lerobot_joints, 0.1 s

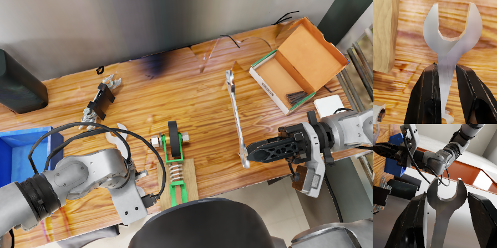R joints -1 -77 -7 -12 -69 -68 -56, 163 -113 211, 3 100 -2, -31 2 95, 39. L joints -92 68 -100 -25 16 -14 -60, 208 109 33, 1 -5 -100, -13 99 -5, 18. Camera 87 15 698, 30 -8 -95, -27 -96 0
{"right_j1.pos": -0.9, "right_j2.pos": -77.1, "right_j3.pos": -7.3, "right_j4.pos": -12.2, "right_j5.pos": -68.6, "right_j6.pos": -67.7, "right_j7.pos": -56.0, "right_grip.pos": 49, "left_j1.pos": -91.6, "left_j2.pos": 67.9, "left_j3.pos": -100.1, "left_j4.pos": -25.3, "left_j5.pos": 15.5, "left_j6.pos": -14.0, "left_j7.pos": -59.6, "left_grip.pos": 22}

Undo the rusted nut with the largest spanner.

{"right_j1.pos": -0.9, "right_j2.pos": -77.1, "right_j3.pos": -7.3, "right_j4.pos": -12.2, "right_j5.pos": -68.5, "right_j6.pos": -67.7, "right_j7.pos": -56.0, "right_grip.pos": 0, "left_j1.pos": -91.8, "left_j2.pos": 67.4, "left_j3.pos": -99.6, "left_j4.pos": -25.2, "left_j5.pos": 16.3, "left_j6.pos": -13.7, "left_j7.pos": -58.8, "left_grip.pos": 0}
